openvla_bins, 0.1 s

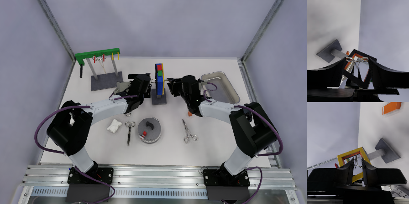R 87 -107 884, -24 -55 80, 6 81 58, 24. L -30 -106 877, 2 -50 86, -2 -86 -50, 73. Camera 854, -1 -52 -85

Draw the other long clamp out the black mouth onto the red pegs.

132 140 127 121 128 116 72 124 129 126 128 132 133 97
